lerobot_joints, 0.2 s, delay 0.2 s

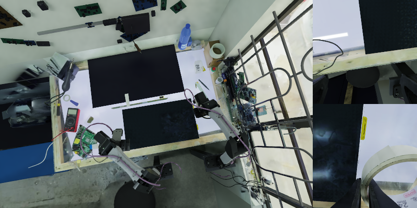R joints 15 110 84 -65 0 8, 340 -130 88, -2 -1 -100, 12 -99 1, 9. L joints 42 97 85 -81 2 50, 221 415 164, -1 -6 -100, -12 -99 6, 90. Camera 229 193 1252, 19 -4 -98, -17 -99 0
{"right_j1.pos": 14.7, "right_j2.pos": 110.3, "right_j3.pos": 84.1, "right_j4.pos": -65.2, "right_j5.pos": 0.2, "right_j6.pos": 7.8, "right_grip.pos": 10, "left_j1.pos": 42.2, "left_j2.pos": 97.0, "left_j3.pos": 85.3, "left_j4.pos": -80.6, "left_j5.pos": 2.0, "left_j6.pos": 49.7, "left_grip.pos": 100}

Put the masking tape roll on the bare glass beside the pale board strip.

{"right_j1.pos": 12.3, "right_j2.pos": 113.6, "right_j3.pos": 79.1, "right_j4.pos": -56.5, "right_j5.pos": 0.2, "right_j6.pos": 6.6, "right_grip.pos": 2, "left_j1.pos": 42.2, "left_j2.pos": 97.0, "left_j3.pos": 85.3, "left_j4.pos": -80.6, "left_j5.pos": 2.0, "left_j6.pos": 49.7, "left_grip.pos": 100}
